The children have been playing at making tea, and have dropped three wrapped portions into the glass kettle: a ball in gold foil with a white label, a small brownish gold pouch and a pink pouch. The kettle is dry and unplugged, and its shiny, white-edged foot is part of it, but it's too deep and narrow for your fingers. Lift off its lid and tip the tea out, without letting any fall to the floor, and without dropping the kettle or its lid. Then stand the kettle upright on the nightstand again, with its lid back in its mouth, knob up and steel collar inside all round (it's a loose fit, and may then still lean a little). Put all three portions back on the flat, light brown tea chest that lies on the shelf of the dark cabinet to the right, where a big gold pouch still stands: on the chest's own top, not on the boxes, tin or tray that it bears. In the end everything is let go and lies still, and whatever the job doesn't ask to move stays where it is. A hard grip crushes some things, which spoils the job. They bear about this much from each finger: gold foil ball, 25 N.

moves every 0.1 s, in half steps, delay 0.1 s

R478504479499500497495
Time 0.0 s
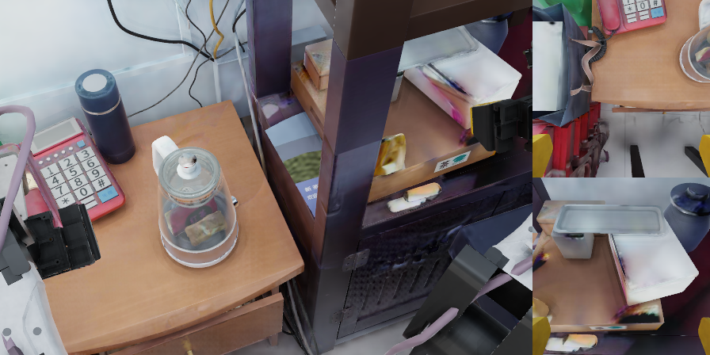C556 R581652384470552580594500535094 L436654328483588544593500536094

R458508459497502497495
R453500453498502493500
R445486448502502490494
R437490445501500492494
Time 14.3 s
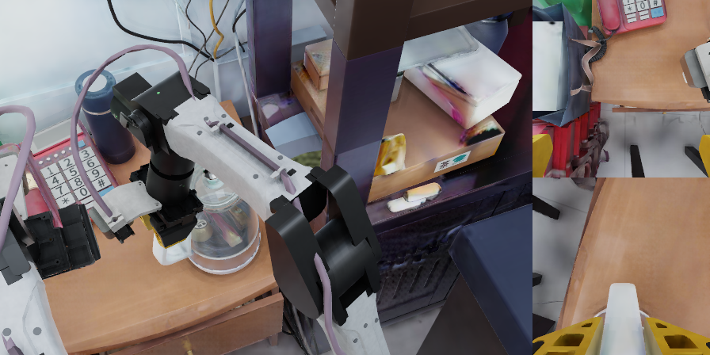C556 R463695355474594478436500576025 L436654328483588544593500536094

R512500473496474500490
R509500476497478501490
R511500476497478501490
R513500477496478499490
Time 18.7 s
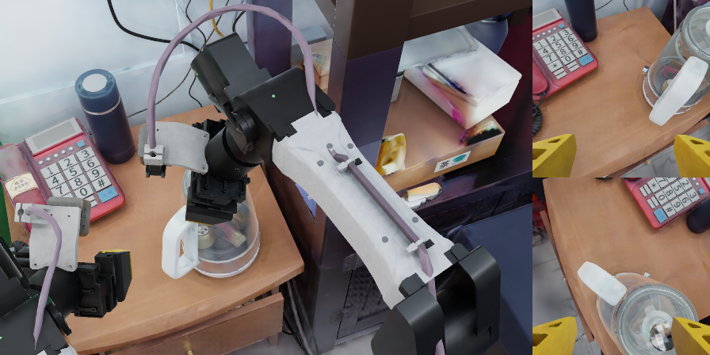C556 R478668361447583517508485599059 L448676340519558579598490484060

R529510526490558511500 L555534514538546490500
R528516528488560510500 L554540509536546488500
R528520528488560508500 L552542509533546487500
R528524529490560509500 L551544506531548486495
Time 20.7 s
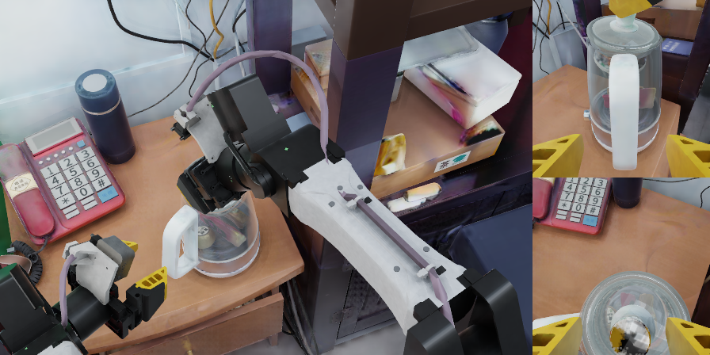C556 R482677372452575545571502571052 L462690346561522576578499438052

R504526508498504493500
R504526508498504493500
R504522508498502493500
R504514506
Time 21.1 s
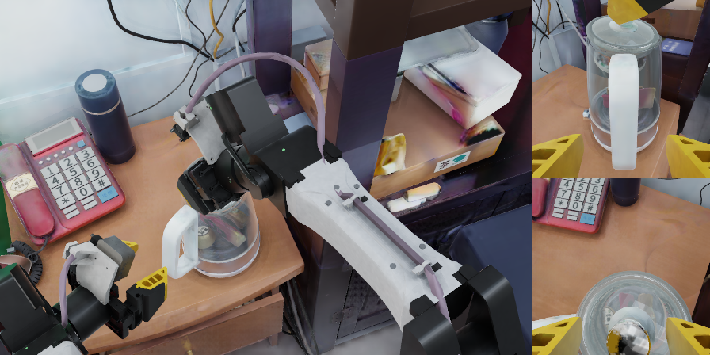C556 R482679372454577545571502570052 L462690346561522576578498438052

R503506503
hold
hold
hold
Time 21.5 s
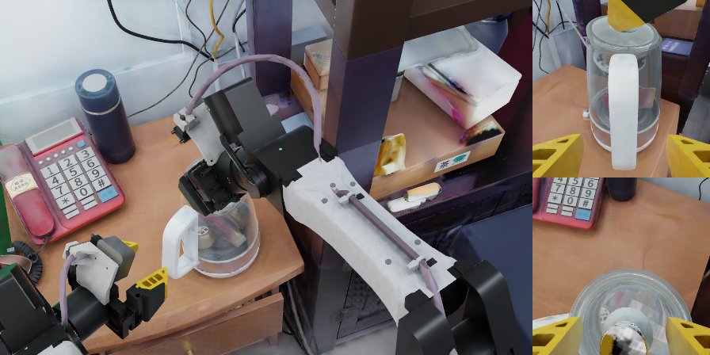C556 R482680373455577545572501569052 L462690346561522576578498438052

hold
R500498500502500501460
R500498500502500501460
R499500497500500500469
R499500497500500500470
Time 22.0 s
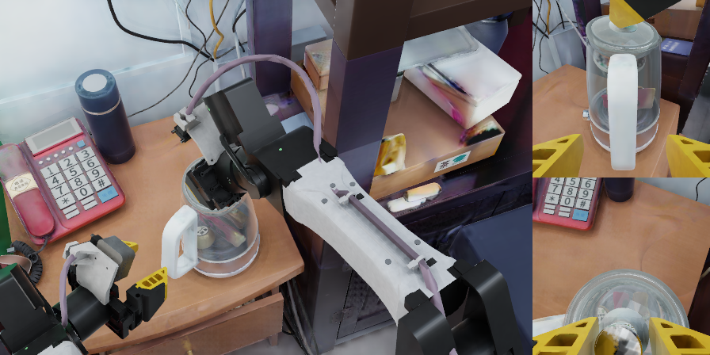C556 R482680373456577546572500569031 L462690346561523576578498438052

R499498497500500500470
R497484497
R496468494
R493446495 L516498519
R492426499 L530498539503500499500
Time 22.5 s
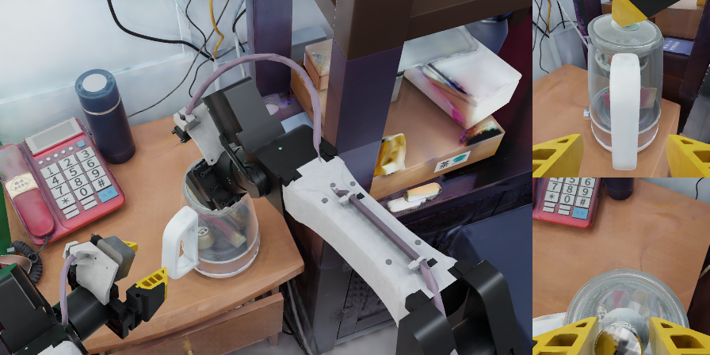C556 R483679372458579544572500569031 L463690347561522576578502437052

R484402513506500507490 L541500549496498492500
R482388525509502510490 L540510549487494484500
R485406524509502510490 L524516534482492485500
R482418542515510512490 L514516531483490487500
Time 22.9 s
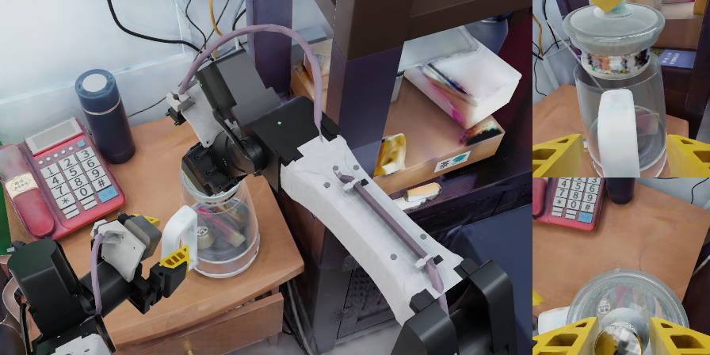C556 R482667373458579545572499569031 L471688355563519575576504435052

R482428560516518514490 L513514533490490492500
R484432567516520514490 L514512531493492495500
R486428574518524515490 L511514528491492495500
R487422581520528516490 L509514527493494495500
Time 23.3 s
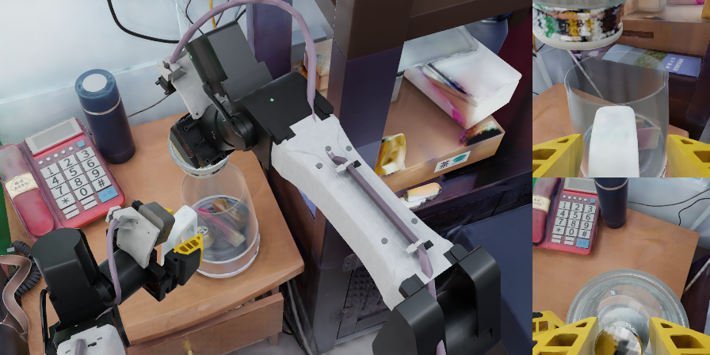C556 R478662380457575551576499565031 L474689359563520575577501436052

R489422581522528517490 L507512526494494498500
R492424580522530517490 L501508520496494499500
R496430573520528516490 L494498515
R498432568518526515490 L491494512
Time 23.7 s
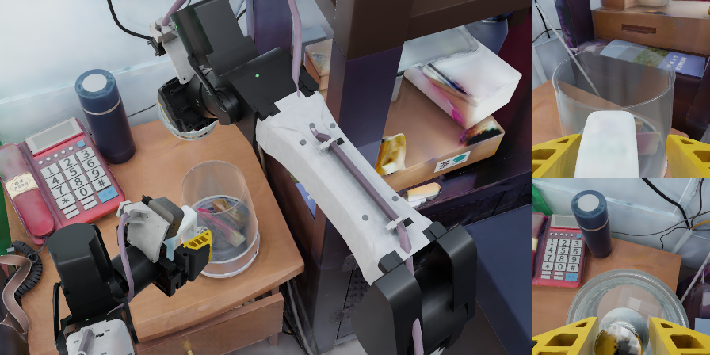C556 R475655392460568561583498556031 L476692361562521576578498437052

R502438558517524513490 L494496511
R505444544515518512490 L494494511
R504448540513518511490 L495494509
R505448538513516511490 L495496509
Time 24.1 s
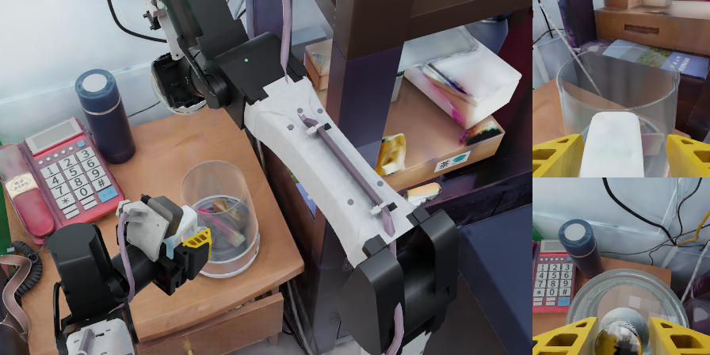C556 R474652397462564567586499550031 L476692361561521576578498438052

R506448536514514509490 L495494507
R505452534514514509490 L498494506
R505452532514514509490 L498492506
R505452532514514509490 L499494504
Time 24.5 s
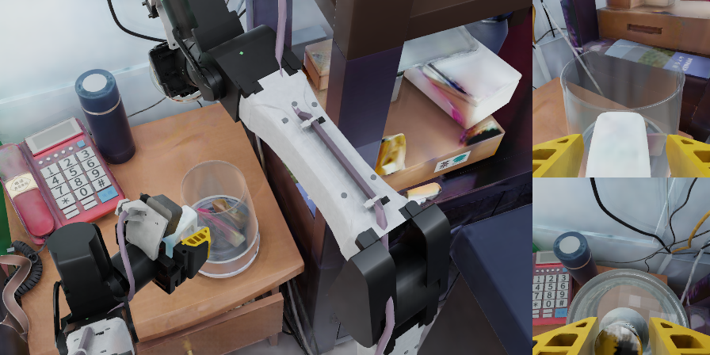C556 R473650401464562570588499547031 L475691362561521577579498438052

R506450530511512510490
R505452527511510510490
R507456522510510508490
R509462516510508508490
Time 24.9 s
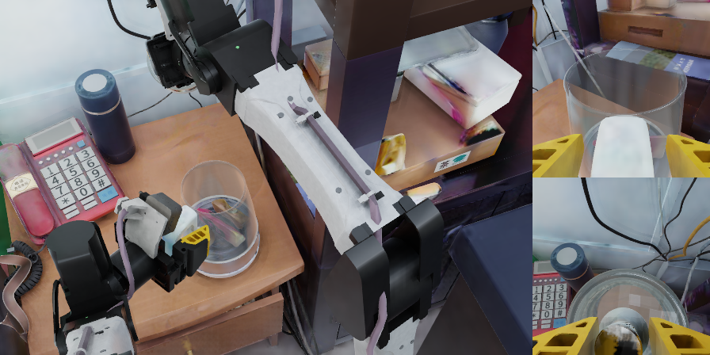C556 R473648403465561571589499545031 L475691362561521577579498438052

R509462516508508507490
R510464514508508507490
R510464514508508507490
R509472510507506505490
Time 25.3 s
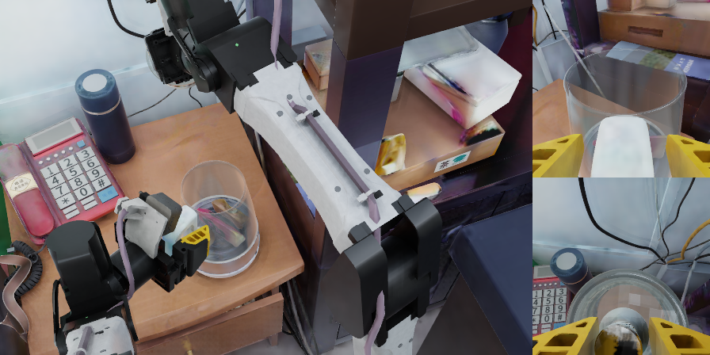C556 R473646404465559573590500543031 L475691362561521577579498438052

R508480507505504504490
R505490504
R503494503
R500494500
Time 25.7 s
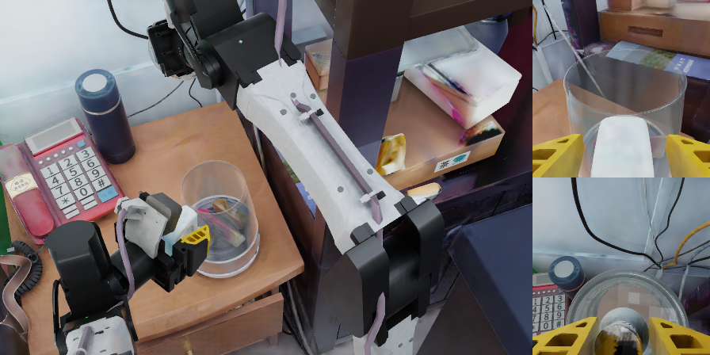C556 R474644405466557575591500541031 L475691362561521577579498438052

R500496500
hold
hold
hold
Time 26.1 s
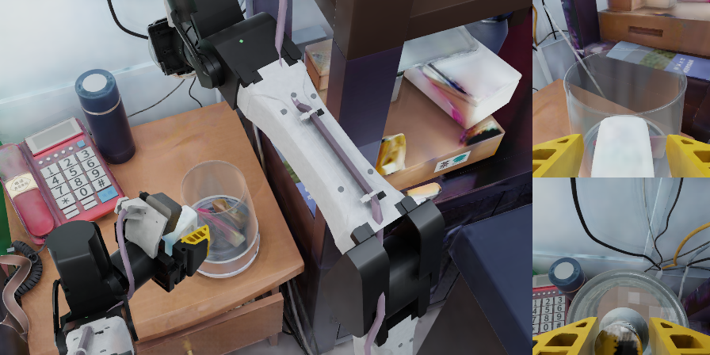C556 R474644405466557575591500541031 L475691362561521577579498438052

L500500500500500500460
L500500500500500500460
L500500500500500500469
L500500500500500500474
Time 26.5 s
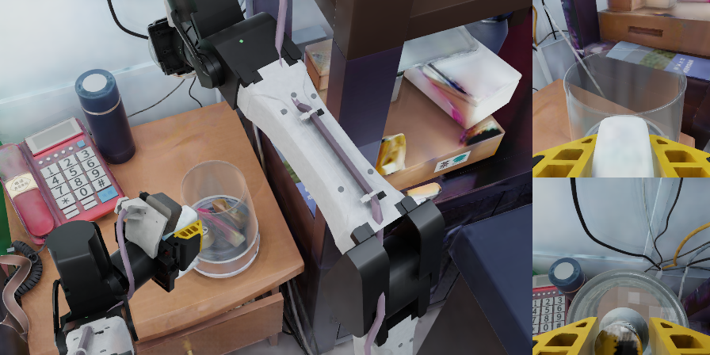C556 R474644405466557575591500541031 L475691362561521577579498438025

L500500500500500500474
L500500500500500500474
L500466496501500498490
L496432492503500497490
L494396487506500496490
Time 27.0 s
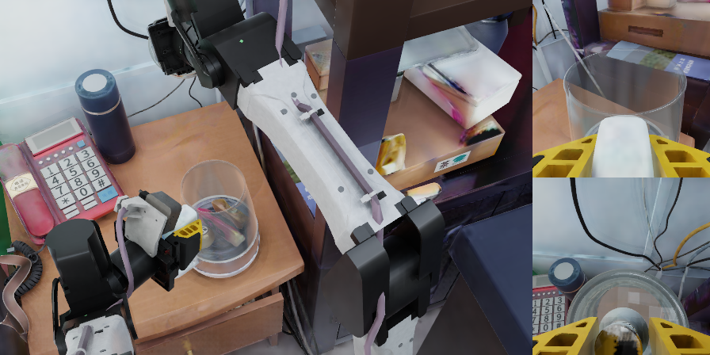C556 R474644405466557575591500541030 L475690362560523576579496439026

L497364484515502495490
L494348487516500487490
L496354494524502492490
L496344492524502487490
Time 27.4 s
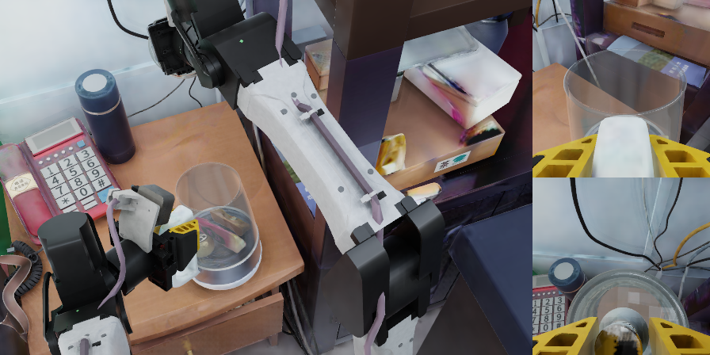C556 R474644405466557575591500541030 L474685360558528577582484445026

L498364489514500480490
L498382482507496470490
L501396481502494467490
L501402481496494464490
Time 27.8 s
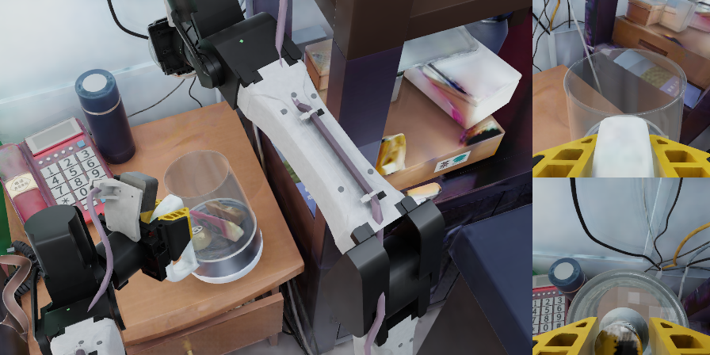C556 R474644405466557575591500541030 L471680359554527579583470453026

L501408479495494462490
L501408481495492462490
L500406483498492461490
L501410481496492460490
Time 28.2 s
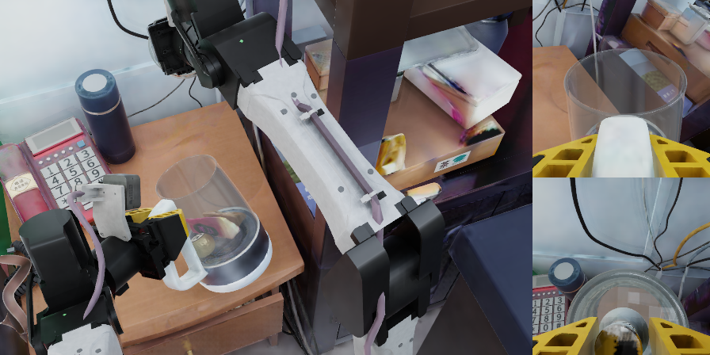C556 R474644405466557575591500541030 L470681357551531581580450469026

L503418482494492459490
L505426481493492457490
L507430481493492457490
L508436479491492454490
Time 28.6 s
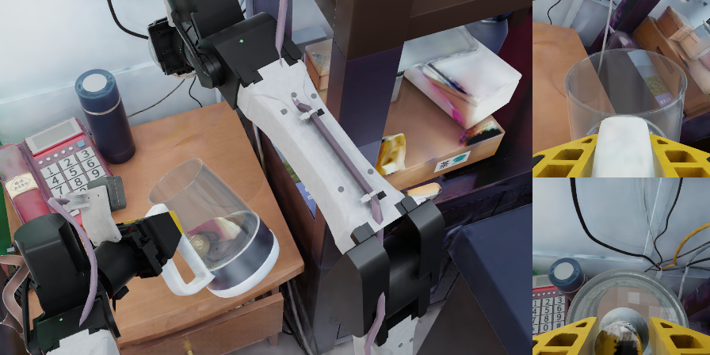C556 R474644405466557575591500541030 L468681356547533582573434485026

L510448478488492453490
L511458476486492450490
L513468475485492449490
L514476473483492449490
